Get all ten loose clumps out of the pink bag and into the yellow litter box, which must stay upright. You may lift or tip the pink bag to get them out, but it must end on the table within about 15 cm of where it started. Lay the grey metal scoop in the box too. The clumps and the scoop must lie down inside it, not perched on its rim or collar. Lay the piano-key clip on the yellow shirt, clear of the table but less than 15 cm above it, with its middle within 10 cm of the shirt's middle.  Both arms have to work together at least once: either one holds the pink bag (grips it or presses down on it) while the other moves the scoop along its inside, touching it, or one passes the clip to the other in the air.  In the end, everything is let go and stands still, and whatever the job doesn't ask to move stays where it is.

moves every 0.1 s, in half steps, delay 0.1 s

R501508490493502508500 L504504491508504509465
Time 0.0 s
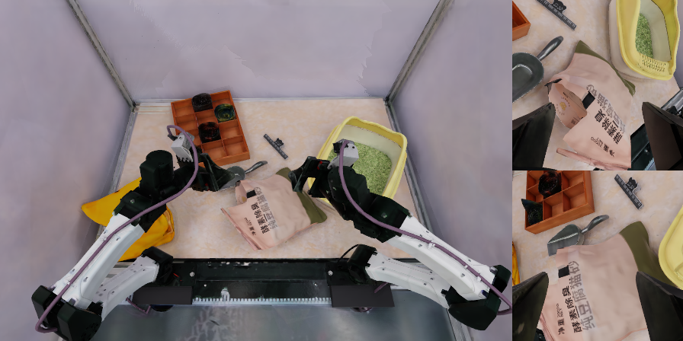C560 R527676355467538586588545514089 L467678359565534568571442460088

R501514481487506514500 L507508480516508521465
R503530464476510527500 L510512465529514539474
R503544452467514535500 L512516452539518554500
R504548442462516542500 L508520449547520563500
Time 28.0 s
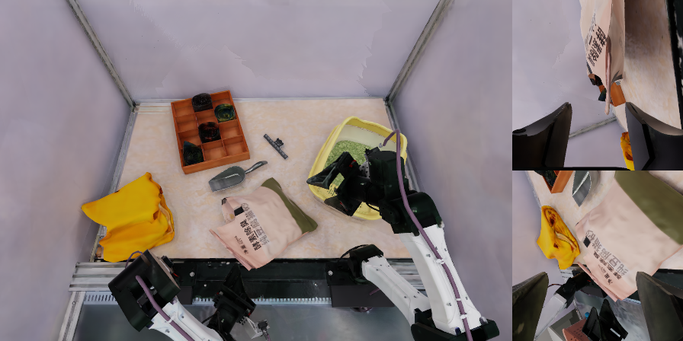C560 R536676342450564558560574470089 L479707292547535581475593474052

R525544488479510484500 L475416509506494515500
R525540491482510485500 L467440523516496523500
R525538491482510485500 L461458529523498528500
R525538491482510485500 L462464531524498530500
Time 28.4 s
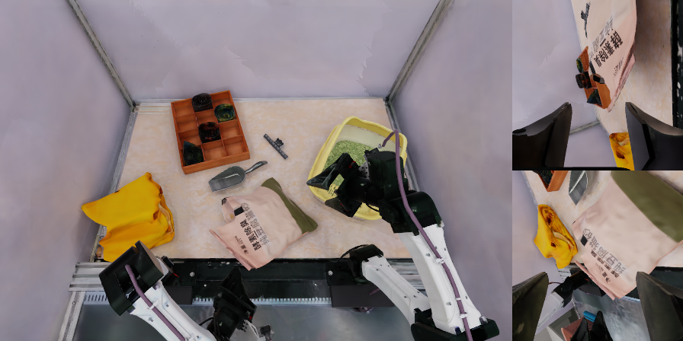C560 R536676342450565557561573470089 L481701290548538579482592466052

R525538491482510485500 L464464530524500530500
R525538491482510485500 L466464529524500530500
R526538492482510485500 L466464529524500530500
R526538492483510487500 L466464529524500530500
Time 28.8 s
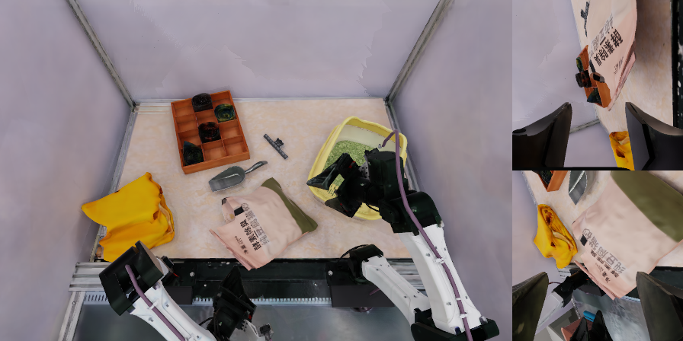C560 R536677342450566556561573469089 L480701290547538579482592466052

R523534492486508487500 L466464529524500530500
R520530491487508489500 L466464529524500530500
R520528491487508489500 L467464528523500528500
R520528491487508489500 L471466526521500525500
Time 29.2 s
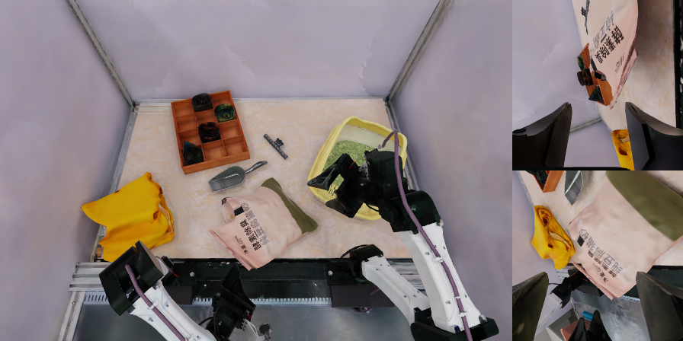C560 R537677342451567556562572468089 L479701291546538580480592468052

R517528490487508489500 L476470523519502521500
R517528490487506489500 L479472519518502520500
R517526490488506491500 L480474518517502518500
R518526492488508491500 L480474518518502520500
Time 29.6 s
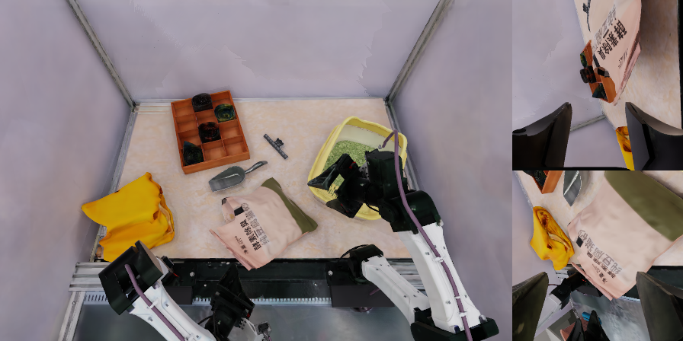C560 R537678342452568556562571467089 L479700291545538581478592468052

R517526490488506491500 L480474518517502518500
R518526492488506491500 L480474518517502518500
R517526490488506491500 L481474520517502518500
R517526490488506491500 L481474520517502518500
R515526489488506491500 L481474520517502518500
R515526489488506491500 L481474520517502518500
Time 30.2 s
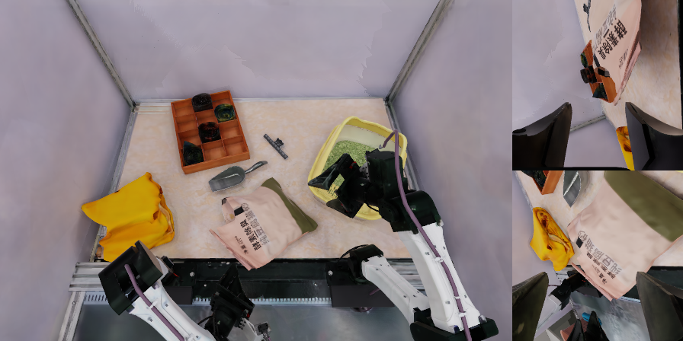C560 R537678342452568556562571467089 L479700291545538581478592468052

R515526489488506491500 L481474520517502518500
R517526490488508491500 L482476517517502518500
R517526490488508491500 L484480516515500514500
R516524491488506491500 L488486511512500514500
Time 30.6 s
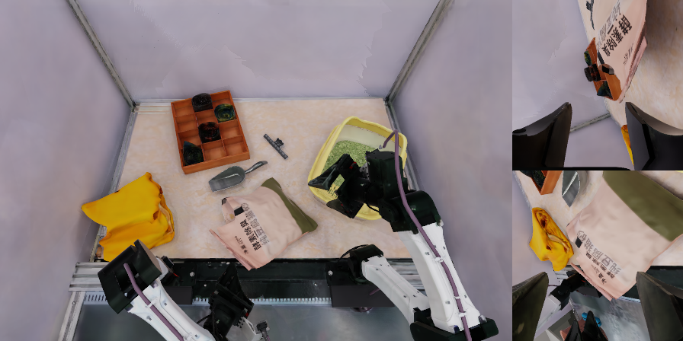C560 R538678342453569556562570466089 L477698292544537582475592471052

R512522493489506493500 L490490510510500510500
R512520493492504493500 L492492509509500508500
R510518494492504493500 L492492507509500508500
R510518494492504493500 L492494507508500509500
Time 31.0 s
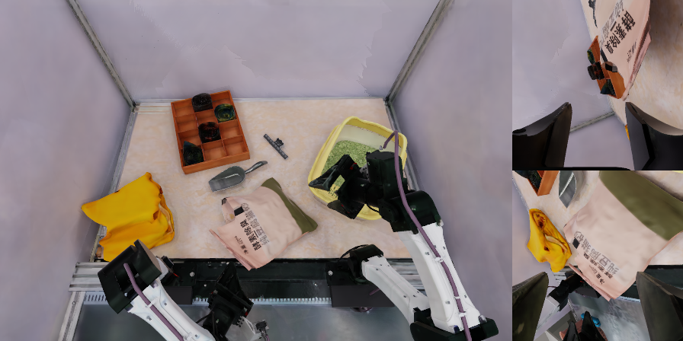C560 R538679341454569556563570465089 L477698293544537582474592472052

R523522512491502489500 L492494507508500509500
R537524532493498483500 L492494507507500508500
R562532569493492472500 L492494507507500508500
R576534595494482462500 L492494507507500508500
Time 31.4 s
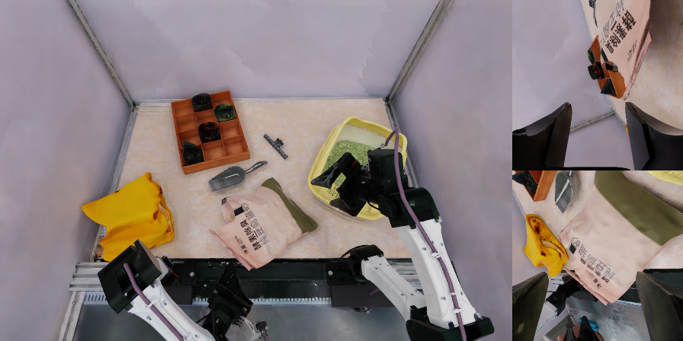C560 R543680347460572556566566463089 L477697293544537582474592472052

R584534609497472458500 L492494507507500508500
R586532612498466455500 L492494507507500508500
R589528613502464455500 L492494507507500508500
R592522614506464453500 L494494506507500508500
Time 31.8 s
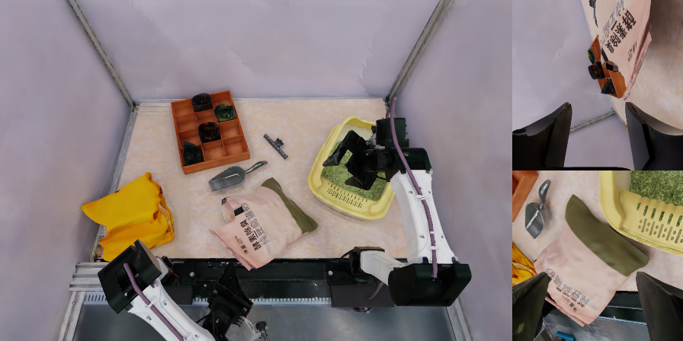C560 R555686367469582548580549466089 L477697293543537582473592473052

R596522618507468452500 L494496506506500506500
R602526619506470450500 L496496505506500506500
R602530615504472450500 L496498505505500504500
R603528609502474451500 L496498505505500504500
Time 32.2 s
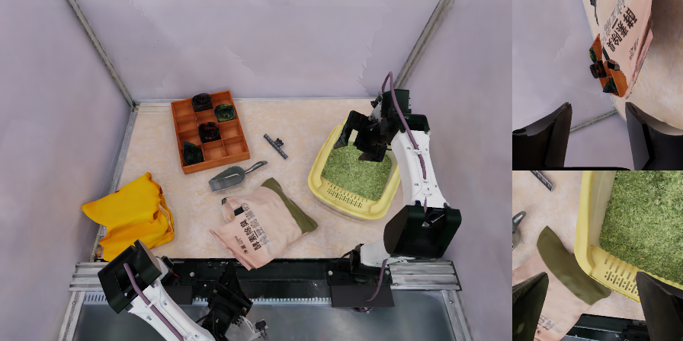C560 R568689388479586547592533481089 L477697293543537582473592473052

R591524591500478456500 L496498505505500504500
R580520572499484462500 L498496504
R554514534497490474500 L498496504
R534510508495494482500 L498496504
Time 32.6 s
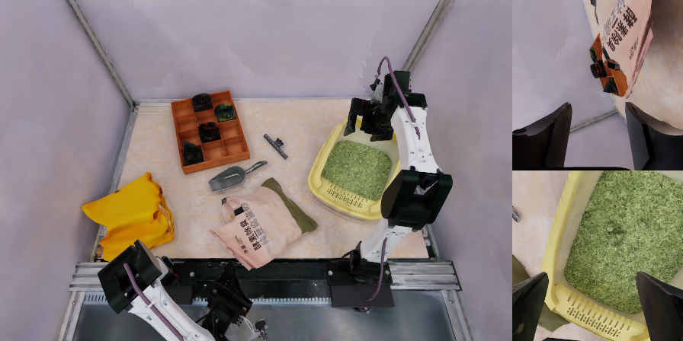C560 R578692403489587548598517491089 L476697293543536583472592474052

R523506492494498490500 L498496504
R516504488494500494500 L498496504
R514506488494502494500 L498496504
R513508486494502497500 L498496504
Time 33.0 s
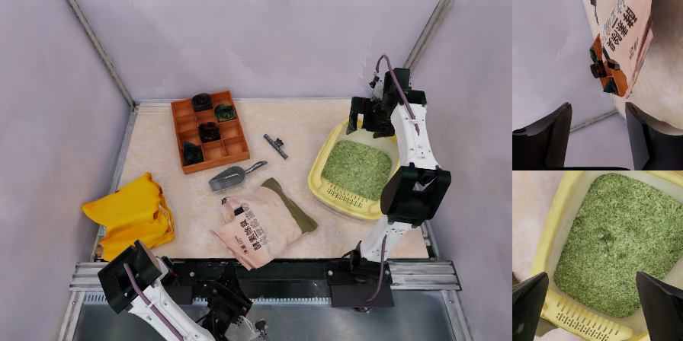C560 R579692403490587548599515493089 L476697293543536583472592474052

R514506488494504497500 L498496504
R513506486494504497500 L498496504
R513506486494504497500 L497496502
R513506486494504497500 L497496502
R513506486494504497500 L497496502
R513508486494504497500 L498496504
R511506487494502497500 L497496502
R507506487495502498500 L497496502
R502506487495500498500 L499496503
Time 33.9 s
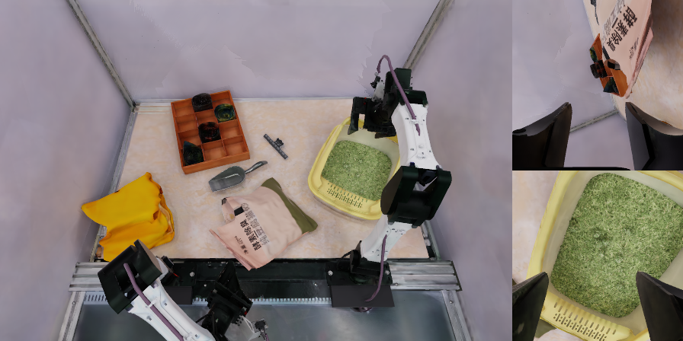C560 R581692403492587548599513492089 L476697293543536583472592474052

R502506487 L498496504
R503506489 L498496501
R502506487 L498496501
R500506488 L499496503
R500506488 L498496504
R500506488 L498496501
R500506488 L498496501
R500506488 L498496501
R501506490 L499496503
R501504490 L498496501
R501504493 L498496501
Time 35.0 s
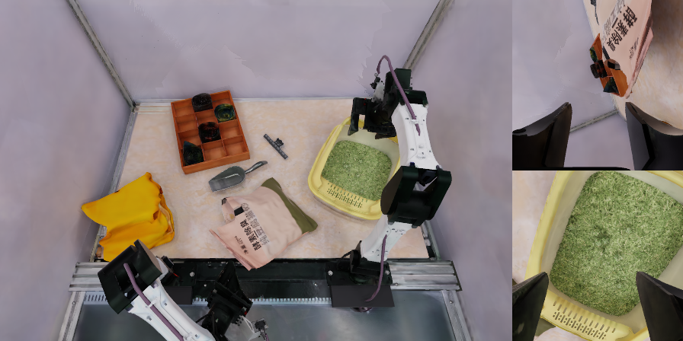C560 R581692402492588547599513492089 L476697293543536583472592474052

R502504495 L499496503
R500502496 L499496503
R501502497 L499496503
R480502502 L498496501
R461500508 L498496501
R446500514 L498496501
R437498519 L499496503
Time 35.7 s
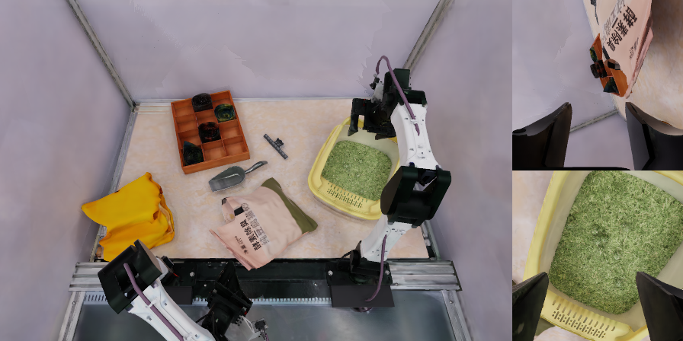C560 R578692402493588546599511493089 L476697293543536583472592474052

R455498518 L498496504
R477500513499506503500 L498496501
R494502506499508503500 L498496501
R498500505498506501500 L499496503
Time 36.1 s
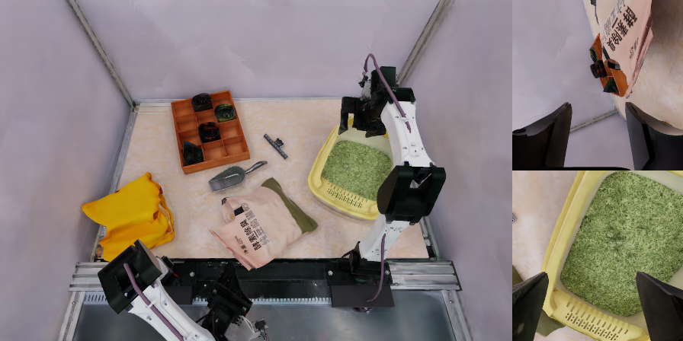C560 R573692404492588546599512494089 L476697293543536583472592474052

R496500505 L498496504
R496500505 L497496502
R496502505 L498496501
R494502506 L498496504
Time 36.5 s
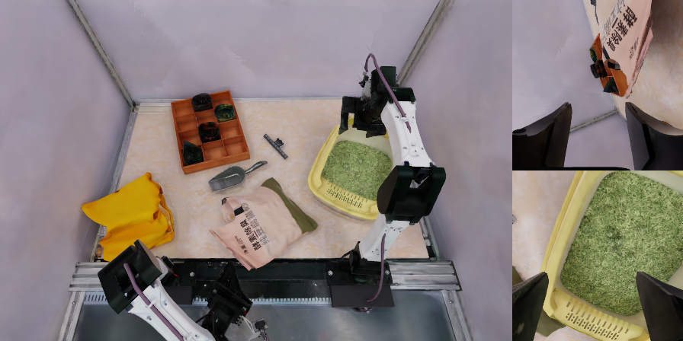C560 R573692404493588546599512493089 L476697293543536583472592474052

R494502506 L498496504
R494502506 L499496503
R494502506 L498496501
R494502506 L498496501
R494500506 L498496501
R495500503 L498496504
R496498500 L498496504
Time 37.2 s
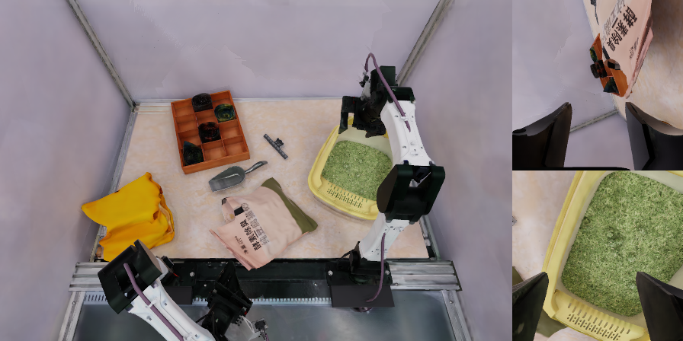C560 R573692404493589546599512492089 L476697293543536583472592474052

L497496502
L498496501
L499496503
L498496504
L498496504
L498496501
L498496504
L498496504
L498496504
L498496504
R480476505504492500460 L490498519490482494500
R460452507505486497460 L482500538475464489500
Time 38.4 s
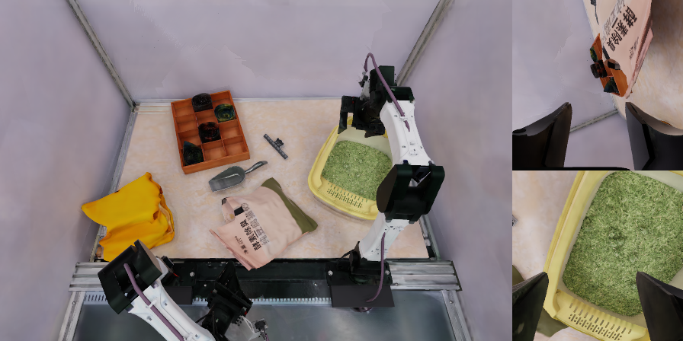C560 R572692404493589546599512492078 L476697293543536583472592474052

R413430517510470494467 L471502558452434472500
R378428523511458491493 L461500573431408456500
R350476523507450489500 L459498562421396437500
R344524521504448486500 L462500547420392428500
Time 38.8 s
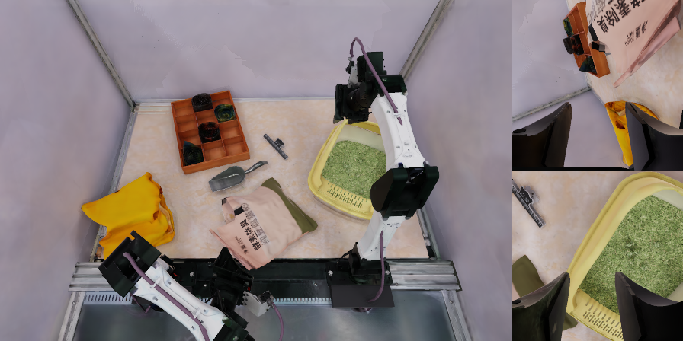C560 R554678409485583553599510511045 L471697306515551584498586448052

R360582520502452483500 L470504528424392426500
R373608531507454484500 L479508516427392424500
R393634538512458489500 L495508507432392421500
R403650543516460491500 L508504502438392418500
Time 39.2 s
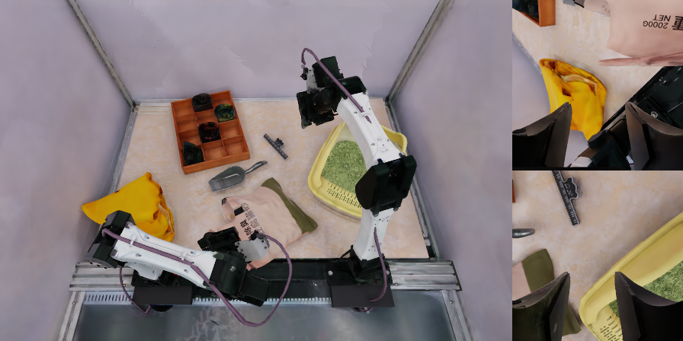C560 R531691409478585547593505535045 L462696314490574566551561440052

R420656545519462496500 L522502499444394417500
R429654545521462500500 L537500500448394417500
R446630539523466503500 L548500503455394417500
R456604536523470508500 L560496508460394417500
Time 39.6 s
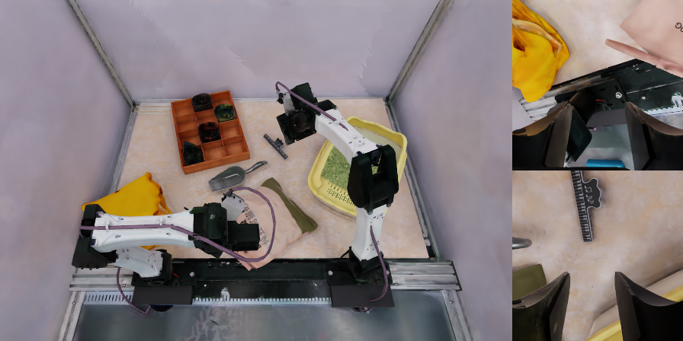C560 R522716411474585545587500550045 L454696316480590539589533470052

R468560529521478509500 L567496517464394419500
R475526525517484509500 L572498526467394422500
R483508519513488507500 L575502536471394424500
R487508510507490505500 L575506543474396430500
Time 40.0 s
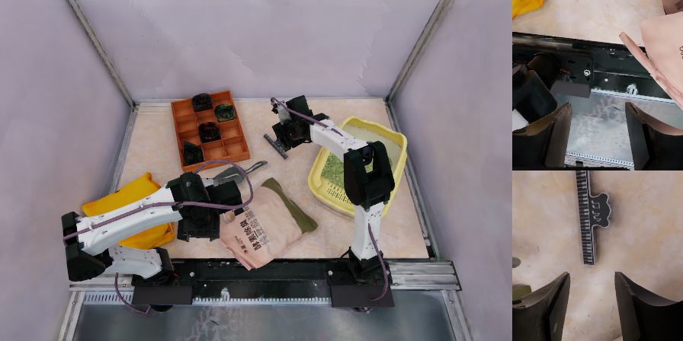C560 R519722414469581549583499555045 L452696317485598511597513520052

R492512502504492502500 L570512550475396436500
R493514499501494502500 L567514558474394439500
R494516497501494502500 L563516568476392442500
R494516497501494502500 L557516576476392445500
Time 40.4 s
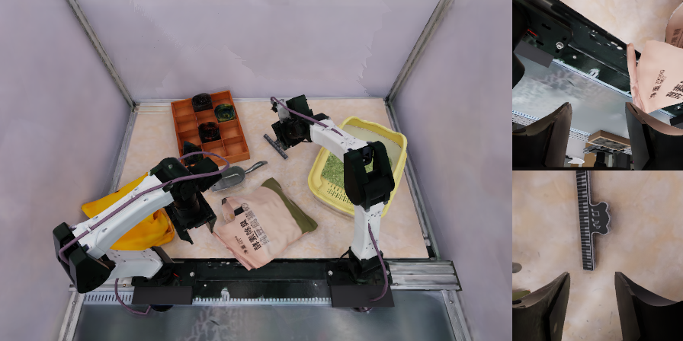C560 R518721415468581550583499555045 L451700319498599486574510567052

R494516497501494502500 L551516582477390447500
R495516496501494502500 L543516588478390448500
R495516496500494500500 L536518592477392451500
R497516495498494501500 L529516596478396453500
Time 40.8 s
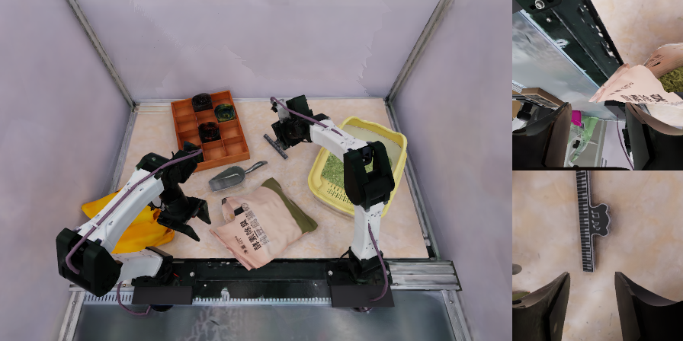C560 R518722415468580550583498556045 L450703323523593470529523593052

R495512496 L525512594485410458500
R495512496 L521510589493424463500
R495512496 L522504579508450470500
R496512498 L522500572517470477500
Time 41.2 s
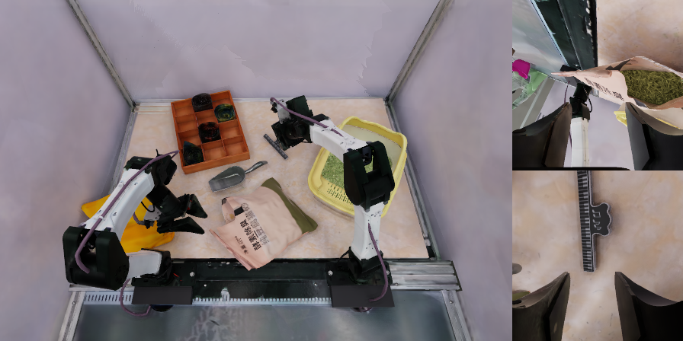C560 R518722415467580550583499556045 L450705328544584468494539592052

R498512497 L523500565522482483500
R498512497 L519500563526488485500
R498512497 L518502561527490487500
R499512498 L516502560527492487500
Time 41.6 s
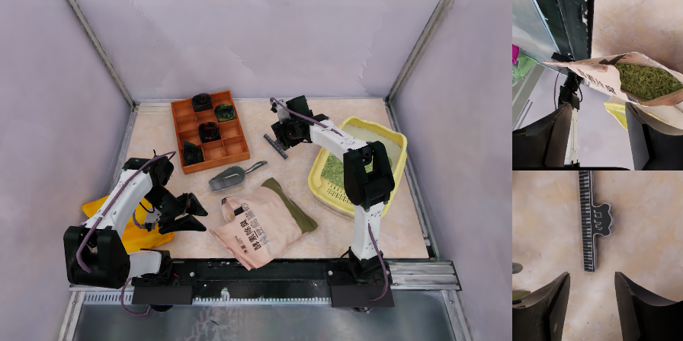C560 R518722415467580550582499557045 L451705329547582468491540591052

R499512498 L515502558525492488500
R499512498 L515502558525492488500
R501512497 L515502558525492488500
R501512497 L515502558525492488500
R501510497 L514502557525492488500
R501510497 L515502558528492489500
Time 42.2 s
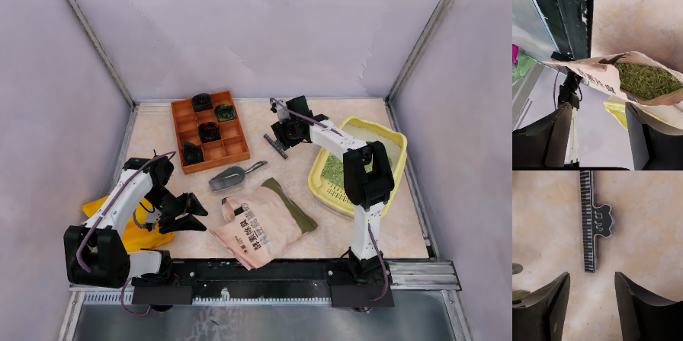C560 R518722415466580550582499557045 L451705329548582469491540591052

R500510496 L513502555526492490500
R501510497 L511504551525494491500
R501510497 L510504550525494491500
R501510497 L510504550523494492500
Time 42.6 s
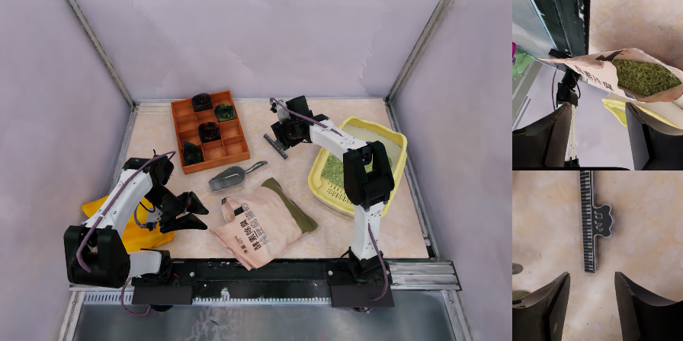C560 R518722415466580550582499557045 L452705330549582470490539591052

R500510496 L510504550524494493500
R501510497 L509504548524494493500
R501510497 L509504548524496493500
R501510497 L509504548526496492500
R501508497 L509504548526496492500
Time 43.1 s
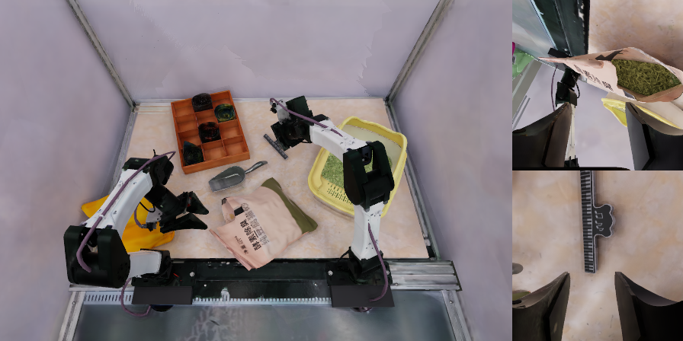C560 R518722415466580550582499557045 L452705330549582470490540591052

R501508497 L509504548526496492500
R501508497 L509504548526496492500
R501508497 L510504547526496492500
R501508497 L509504545524496493500
R501508497 L507504540520496495500
R501506497 L506502536519496496500
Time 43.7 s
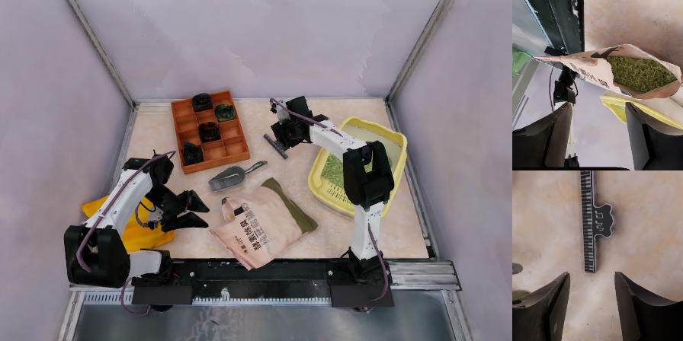C560 R518723415466580549582499558045 L452705332551582473490537592052

R502504499 L505502534518498495500
L505502534518498495500
L504502532518498495500
L504502532519498496500
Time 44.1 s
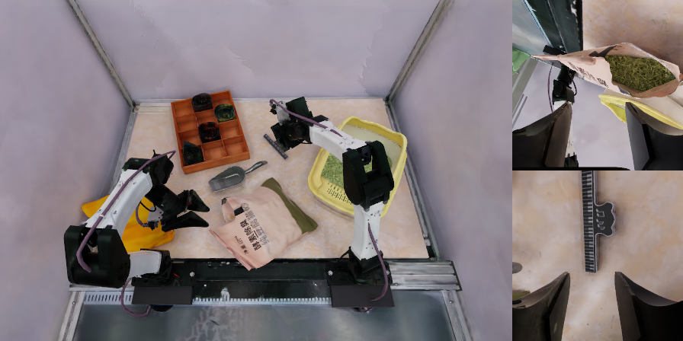C560 R517723414466580549582499558045 L452705332551581473489537592052

L504502532517498497500
L506502531517500497500
R502518499500500500493 L506504531517500497500
R501536497500498500493 L504502532517500497500
R502554496500498500494 L504502532517500497500
R501558497 L504502532517500497500
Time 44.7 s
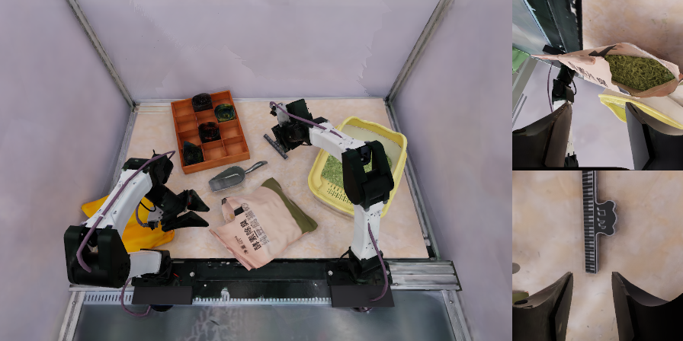C560 R518728413466581548581500559038 L452705332551581473489537592052

R500556504 L504502532517500497500
R499548510 L504502532517500497500
R496538514506500503500 L505502529517500497500
R499532514506500503500 L505502525514500497500
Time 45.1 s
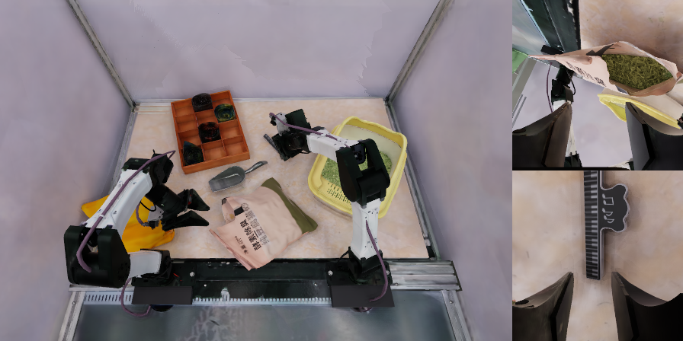C560 R518738412466582547581500559038 L452705334552582476489534593052

R499522514505500502500 L504500519511500499500
R501516513505500502500 L502500512508500498500
R500512512 L503500510506500499500
R503518505 L502500508
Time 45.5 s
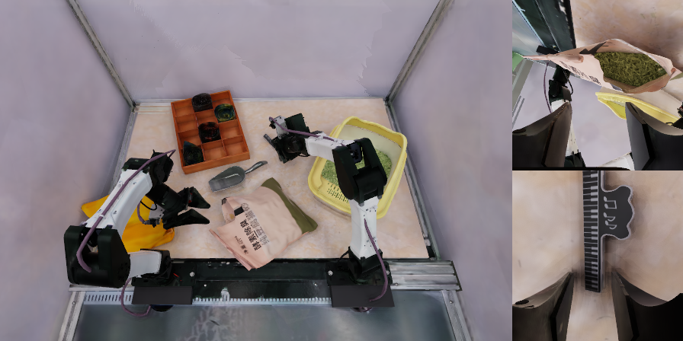C560 R517741413465580548580499560038 L453706335552582478489532594052

R504522502500502500463 L502500508
R506528499497502499463 L502500508
R508528493496502498475 L502498508
R508528491495502498482 L502498508
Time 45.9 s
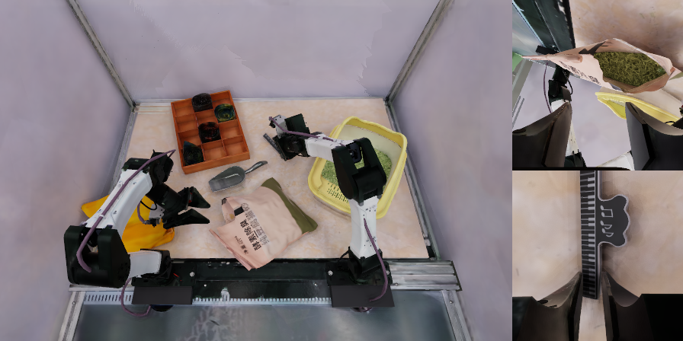C560 R516741415464578551580498560019 L453706335552582478489532594052

R509528488494502497482 L501498506
R511528487491502496482 L502498508
R512494480494500494490 L501500506
R510458474496500493490 L502498508
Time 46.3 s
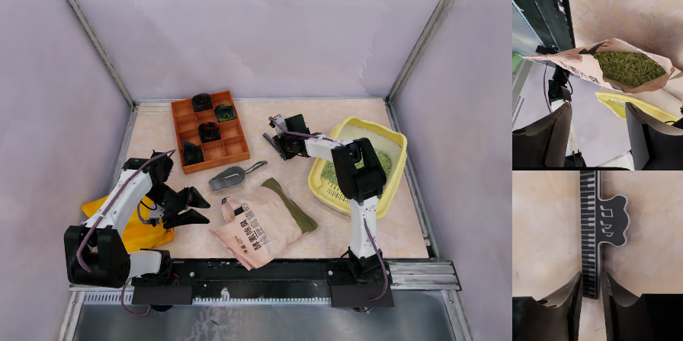C560 R516741415464577552580498560019 L453706335552582478489532594052

R508412461503498489490 L508492526513508502500
R504366450509498488490 L514486545522518506500
R495324434523496487490 L525474580540534514500
R487302429534496490490 L531466607555548520500
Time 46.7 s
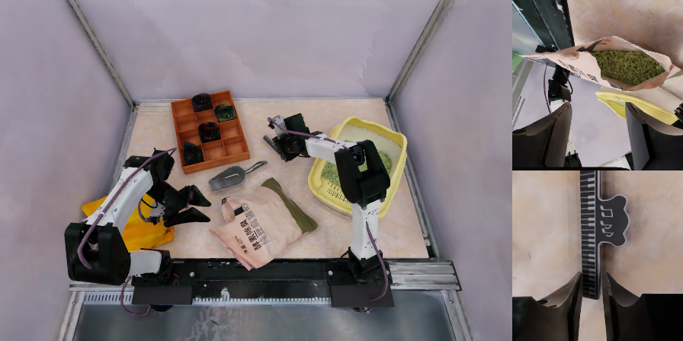C560 R515731409465579551578494562019 L454704339550584478493529596052

R482324402539494487490 L531462620565556525500
R479358381538494486490 L529466624567558529500
R472414364537494484490 L526468623568560531500
R468448362536496482490 L526468623568562531500
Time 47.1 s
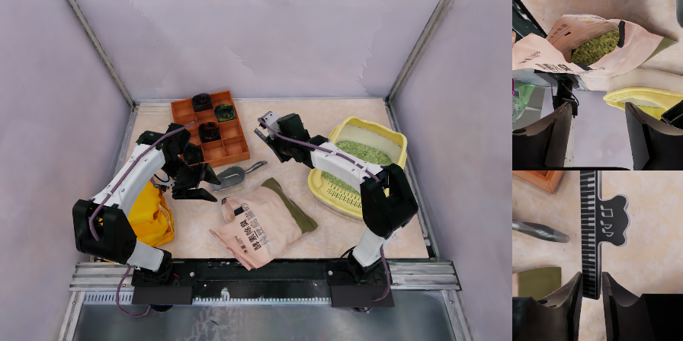C560 R508708391462569561572480567019 L461697356538592491518503598052

R475470390533500486490 L524466624571562531500
R479472422534506490490 L525464626571564531500
R494464473528512500490 L531464627571564531500
R505460502522516506490 L540464631571564531500
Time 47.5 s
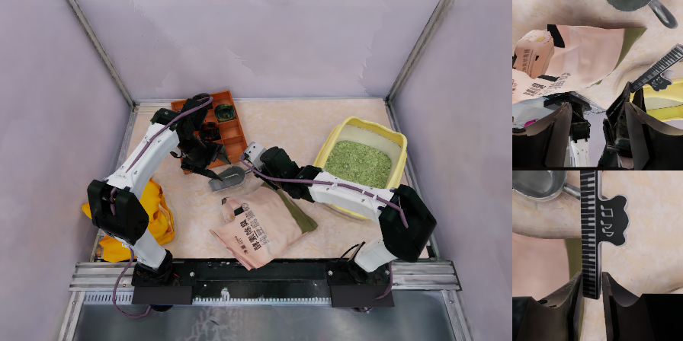C560 R502710372463567565562466571019 L466692372527596508546480586052

R511456519517518509490 L556478615561552527500
R510456517515516510490 L570488599551540522500
R512460516512514509490 L569498573537526516500
R511462515510512510490 L566500559528514509500
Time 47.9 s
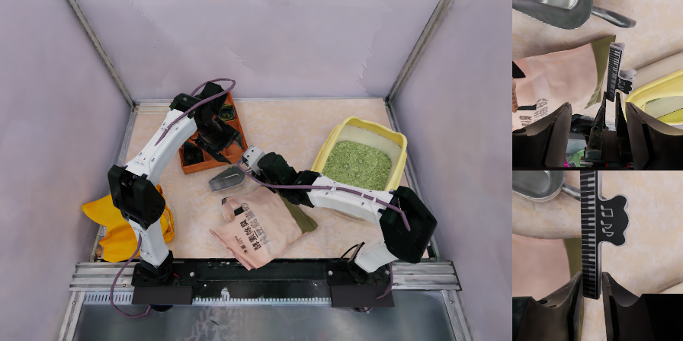C560 R502709372465565568564463568019 L477692384522596520566471569052

R510462513509512508490 L540494546524506505500
R510462513509512508490 L521488537521502504500
R509464511509512508490 L510480534520500503500
R509464511509512508490 L509478532519500501500
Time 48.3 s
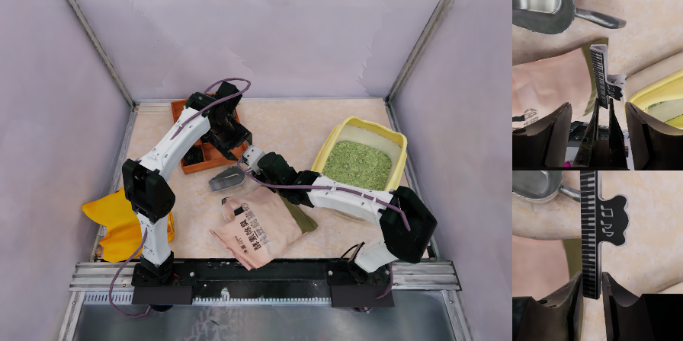C560 R502709372465565568564463568019 L481693386520596521569471566052

R509464511509512508490 L508482530519500501500
R509464511509510508490 L509486527517500502500
R509464511509510508490 L508486526517500502500
R509464511508510509490 L509486527517500502500
R509464511508510509490 L509486527516500500500
R509464511509510508490 L508486526516500500500
R508464509509510508490 L508486526516500500500
R508464509509510508490 L508486526516500500500
R509464511508510509490 L508486526516500500500
R509464511508510509490 L508486526516500500500
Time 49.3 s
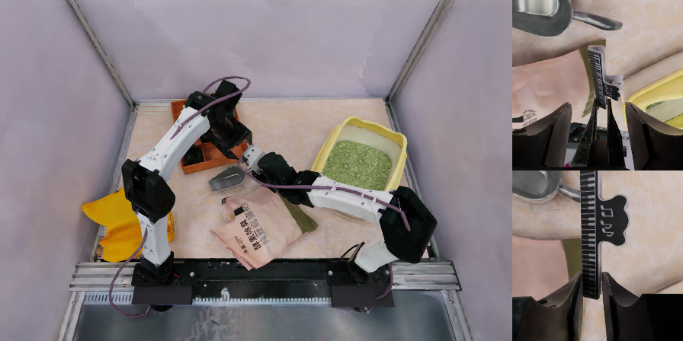C560 R502709373466564568564463567019 L481693387520595523569470566052

R509464511509510508490 L508488523514500501500
R508464509509510508490 L508488518512502500500
R508464509509510508490 L507490512509502500500
R509464511508510509490 L505490509506500499500
